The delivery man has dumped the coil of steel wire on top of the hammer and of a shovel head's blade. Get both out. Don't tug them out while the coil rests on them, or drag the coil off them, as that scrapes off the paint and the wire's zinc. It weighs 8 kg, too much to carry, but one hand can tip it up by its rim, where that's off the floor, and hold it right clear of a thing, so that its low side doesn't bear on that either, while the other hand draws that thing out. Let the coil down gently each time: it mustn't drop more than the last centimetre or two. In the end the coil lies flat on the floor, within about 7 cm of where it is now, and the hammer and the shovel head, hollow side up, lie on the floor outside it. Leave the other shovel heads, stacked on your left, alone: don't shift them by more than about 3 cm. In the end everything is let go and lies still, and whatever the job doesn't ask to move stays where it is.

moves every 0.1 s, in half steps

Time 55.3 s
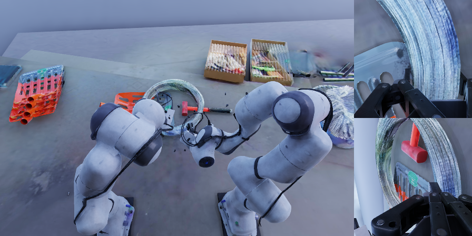C556 R511750405481551584511586450000e590620340 L475771409525596512474519405062e461626323

L498504496499500502460
L498504496499500502460
L498504496499500502460
L498504496
L498504496
L498504496
L498504496
L498504496
L498504496
L498504496
L498504496
L498504496
L498504496
L498504496
L498504496
L498504496
L498504496
L498504496
L498504496
L498504496
L498504496
L498504496
L498504496
L498504496
L498504496
L498504496
L498504496
L498504496
L498504496
L498504496
L498504496
L498504496
L498504496
L498504496
L498504496
L498504496
R499502502500500500540 L498502496
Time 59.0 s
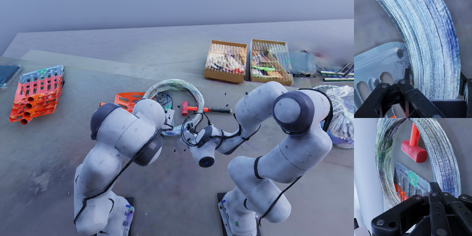C556 R511750405481551584511586450000e590620340 L475771409525596512474519405062e461626323

R499504502500500500540 L498498496496500502490
R496506502500500500540 L498494496495500504490
R493508503500498500540e475496505 L498488496492500505490
R488508504500498500540e471496508 L499482494491500504490
R485506505502498501527 L499478494491500504490
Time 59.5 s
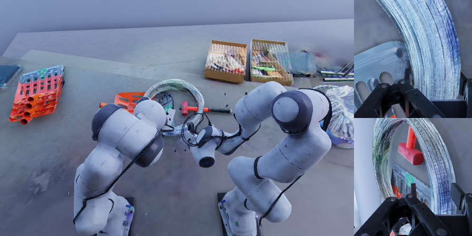C556 R512752404482552583511585449060e590620341 L475771408522597510473516405062e462626322

R485504509503498502513 L500470496489500502490
R485502512 L500464496489500502490
R485502512e463494505 L499458497488500500490
R485500512e463494505 L501456498488500500490
R484500514 L501454498489500498490
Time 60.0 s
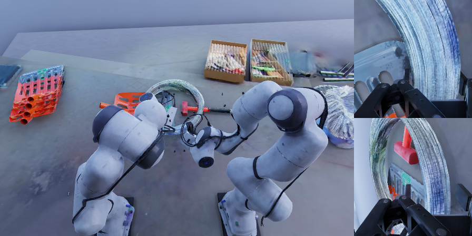C556 R511754404481553583512585448067e588621343 L475769408518598505472509404063e463626321

R486498515505500503500 L503454499489500498490
R489494514506500502500 L503456499490500496490
R490490512507500504500 L503456499492500497490
R491490511507500504500e463486488 L503458499492500497490
R491490511507500504500e461484487 L503458499493498496490
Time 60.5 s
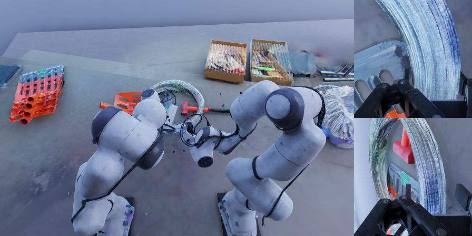C556 R510756405481553582512585448067e586621344 L475766408515599500472504404063e463626320

R491488511506500502500 L504460500493498496490
R494486510507500500500 L504462500494498494490
R497486508507500500500 L504464500494498494490
R504492505 L504464500496498495490
R506496502 L504466500497498493490
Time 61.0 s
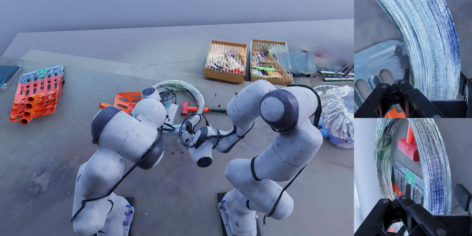C556 R509754406480551584511586451067e582620342 L475765408514599498472502404063e462626320

R507502497 L504466500497498493490
R505506496 L504466500497498493490
R504508493 L504468500497498493490
R503508492 L504472500500498493490
R500506493 L503474499500498493490
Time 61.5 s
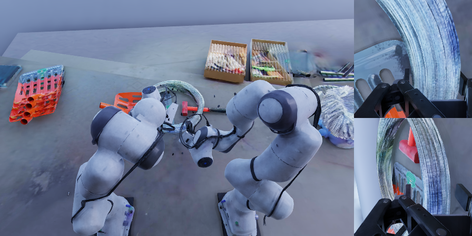C556 R510754407481550584512587452067e580619341 L475764408514599497472501404063e462625320

R499504494 L503474499500498493490
L503474499500498493490
L503476499500498493490
L503476499500498493490
L503476499500498493490
L503476499500498493490
L503476499500498493490
L503476499500498493490
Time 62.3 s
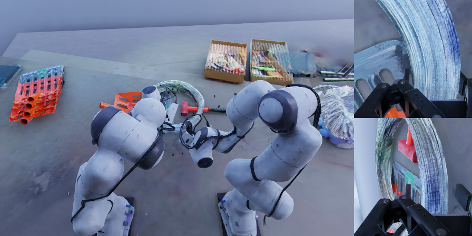C556 R509754406480550584511586451067e581619342 L475764408514599497472501404063e462625320

L503476499500498493490
L503476499500498493490
L503476499500498493490
L503476499500498493490
L503476499500498493490
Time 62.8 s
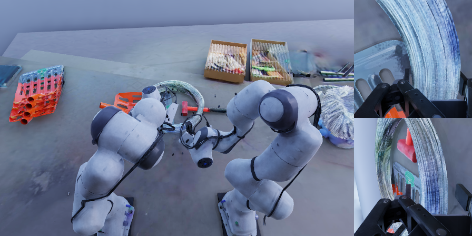C556 R509754406480550584510586451067e581619342 L475764408514599497472501404063e462625320

L503476499500498493490
L503476499500498493490
L503476499500498493490
R498506506498500496500 L503472499500498493490
R496512514 L503470499500498493490
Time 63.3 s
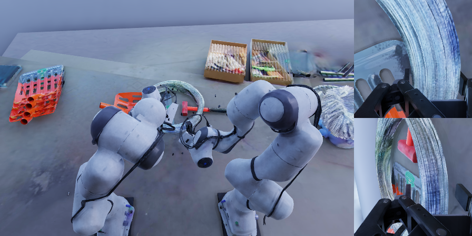C556 R509754406481550584511586451067e582620342 L475764408514599496472500404063e462625320

R494516520496498495500 L503468499501498491490
R491522525496498495500 L503468499501498491490
R486528534495498497500 L503466499501498491490
R481532538e499534549 L503466499501498491490
R478534543e497538553 L503466499501498491490
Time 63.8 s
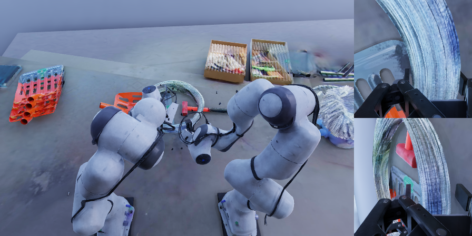C556 R510757411483552584512585449067e583623347 L475764408513599496472500404063e462625319

R476536544 L503466499501500491490
R475532543 L503468499501500491490
R476532542500494500500 L503468499501500491490
R480528535500494500500 L503468499501500491490
R481524530500494500500 L503468499501500491490
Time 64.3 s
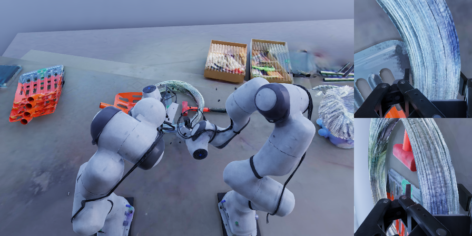C556 R508761418484553583512585448067e584628354 L475764408513599496472500404063e462625319

R483518523503494499500 L503468499501500491490
R485514516503494499500e481510514 L503468499501500491490
R488510511503494499500e479502508 L503468499501500491490
R488506507503494499500 L503468499503500492490
R488502507503494499500 L503468499503500492490
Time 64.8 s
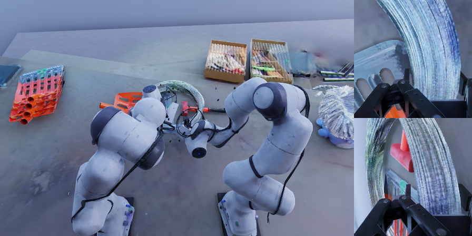C556 R507764420484554583512584448067e584631357 L475763408513599496472500404063e462625319

R491500506504494500500 L503470499504500490490
R492500505502494501500 L503470499502500489490
R495500504 L503470499502500489490
R496498502 L503470499502500489490
R496498500 L503470499502500489490
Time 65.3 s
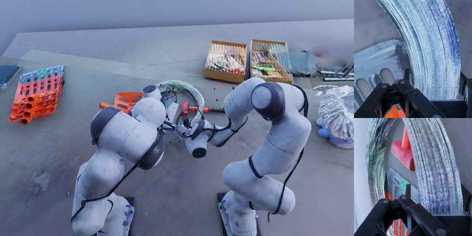C556 R506764420482553583514585449067e583631357 L475763408513599496472500404063e462625319

R498496499 L503470499502500489490
R499496497 L503470499502500489490
R503496499 L503470499502500489490
R503496499 L503470499502500489490
R504494500 L503470499502500489490
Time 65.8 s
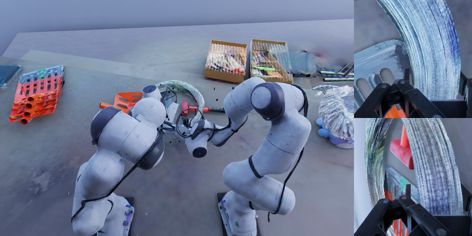C556 R506764420481553583513585448067e582631357 L475763408513599496472500404063e462625319

R503494499 L503470499502500489490
R503496499 L503470499502500489490
L503470499502500489490
L503470499502500489490
R501500498503500499460 L503470499502500489490
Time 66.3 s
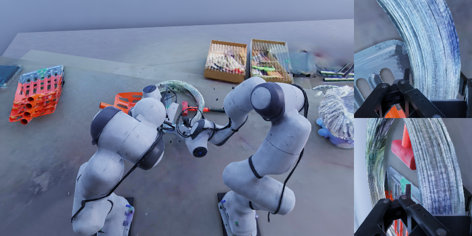C556 R506764420481553582513585448066e582630356 L475763408513599496472500404063e462625319

R501500498503500499460 L503470499502500489490
R501500498503502499460 L503470499502500489490
R498494506503502499460 L503470499502500489490
R498494506503502499460 L503470499502500489490
R498494506503502499460 L503470499502500489490
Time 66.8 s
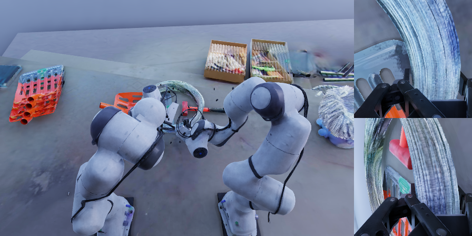C556 R506764419481554582514584448054e582630356 L475763408513599496472500404063e462625319

R498494506 L503470499502500489490
R498494506 L503470499502500489490
R498494506 L503470499502500489490
R498494506 L503470499502500489490
R498494506 L503470499502500489490
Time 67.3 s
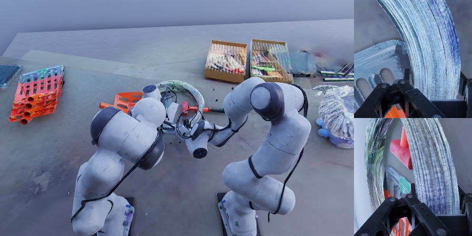C556 R506764419481553583514585449054e582630356 L475763408513599496472499404063e462625319

R498496506 L503470499504500490490
R498496506 L503470499504500490490
R498496506 L503470499504500490490
R498496506 L503470499504500490490
R498496506 L503470499504500490490
R498496506 L503470499504500490490
R498496506 L503470499504500490490
R498496506 L503470499504500490490
R498496506 L503470499504500490490
R498496506 L503470499504500490490
R498496506 L503470499504500490490
R498496506 L503470499504500490490
R498492506 L503470499504500490490
R497490508 L503470499504500490490
R499486509 L503470499504500490490
R498482511 L503470499504500490490
R498478511 L503472499504500490490
R497476512 L503472499504500490490
R497474512 L503472499504500490490
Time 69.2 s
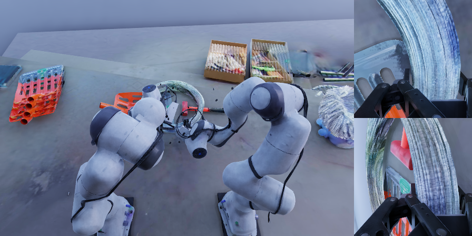C556 R506764419482553583514585449053e581630356 L475763408513599496473499404063e462625319

R497470512e486476474 L503474499503500492490
R494472513e487476475 L503474499503500492490
R494472513 L503476499503500492490
R494474513 L503478499503500492490
R494476513 L503480499503500492490
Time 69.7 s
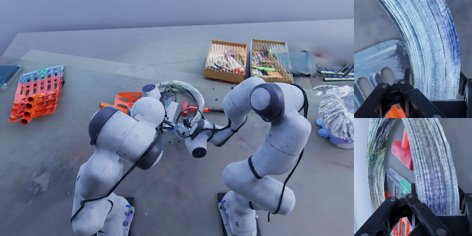C556 R507763420483554583514584448053e581629355 L475762408514599495473499404063e461625319

R494476513 L503480499503500492490
R494476513 L503482499504500493490
R494478513 L503482499504500493490
R495478511 L503484499504500493490
R495480511 L504486498504502493490
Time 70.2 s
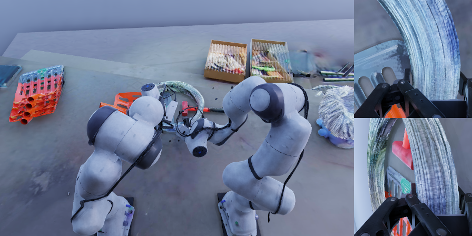C556 R507762420482554582514584448053e580627354 L475761409515599495473500404062e460624319

R495484511 L502490497503502495490
R495488511 L502492497
R495488511 L502494497
R495488511 L502494497
R495488511 L502494497
R495488511 L502494497
R495488511 L502494497
R495488511 L502494497
R495488511 L502494497
R495488511 L502494497
R495488511 L502494497
R495488511 L502494497502502497526
R495488511 L502494497502502497526
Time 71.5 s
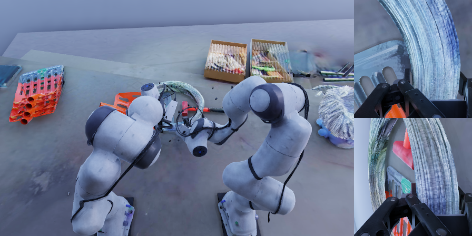C556 R507762420482554582514584447052e579627353 L475760409516599496473500404065e460623319

R495488511 L502494497502502497526
R495488511 L503494499502502497521
R495488511 L504494505504502498508
R495488511 L504498509
R495488511 L501502510
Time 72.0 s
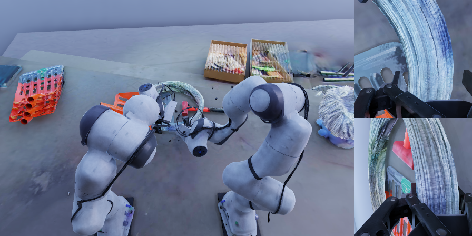C556 R507762420482554582514584447052e579627353 L475759407518598496473501404088e457621318

R495488511 L500506507
R495488511 L501506506
R495488511 L501506506
R495488511 L498506506
R495488511 L498506506
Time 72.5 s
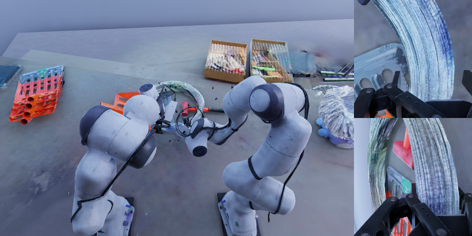C556 R507762420482554582514584447052e579627353 L475759407518598496472501404088e457621319

R495488511 L498510511515500488500
R495488511 L500516514528502475500
R495488511 L502514508534504465500
R495488511 L499506497536504462500
R495488511 L504490493536506459500
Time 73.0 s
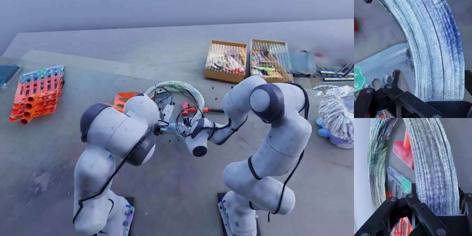C556 R507762420482554582514584447052e579627353 L475763411531594514471523407088e455622321

R495488511 L511478498537506457500
R495488511 L514474500541506462500
R495488511 L511478502542504468500
R495488511 L512480503545504474500
R495488511 L517482504545502479500
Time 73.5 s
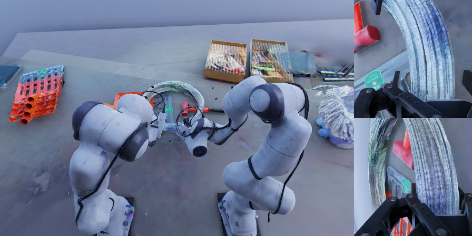C556 R507762420482554582514584447052e579627353 L476763412548580536473553419088e451620322

R495488511 L516480508546500480493
R495488511 L512480510546500480493
R495488511 L510478514550498482487
R495488511 L505480515550496485494
R495488511 L503484514543494489492
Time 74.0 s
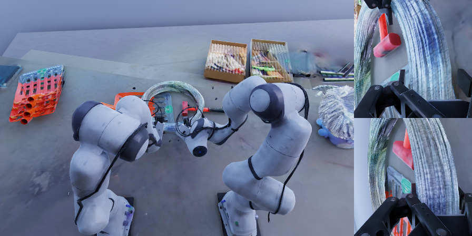C556 R507762420482554582514584447052e579627353 L478761413555561557479576438075e451620322

R495488511 L501488513534494491500
R495488511 L500490512523496493500
R495488511 L499490513515496495500
R495488511 L496490514511496498500
R495488511 L496488514509496496500
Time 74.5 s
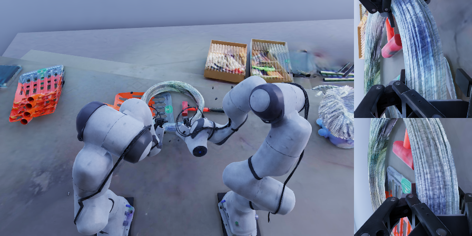C556 R507762420482554582514584447052e579627353 L479761413556555562480581445072e454621322

R495488511 L496488514509496496500
R495488511 L497488512508496495500
R495488511 L497492508507496497500
R495488511 L500496504
R495488511
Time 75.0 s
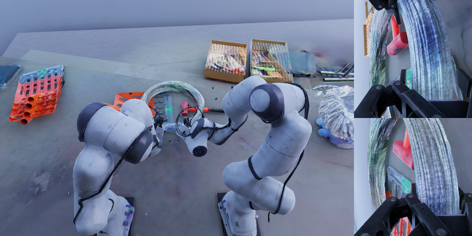C556 R507762420482554582514584447052e579627353 L478760414556552565482584448072e454621321

R495488511
R495488511
R495488511
R495488511
R495488511 L501498503497500501500
R495488511 L501496503
R495488511 L501496503497500501460
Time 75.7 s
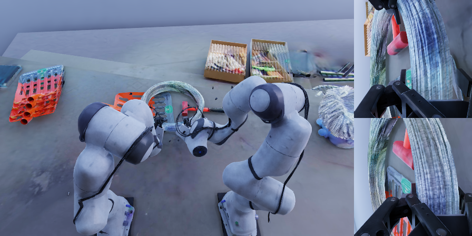C556 R507762420482554582514584447052e579627353 L478760414555552565482584448072e455621321

R495488511 L502496501497500501460
R495488511 L502496501497500501460
R495488511 L503498499496500502460
R495488511 L502502497496500502460
R495488511 L502502497496500502460
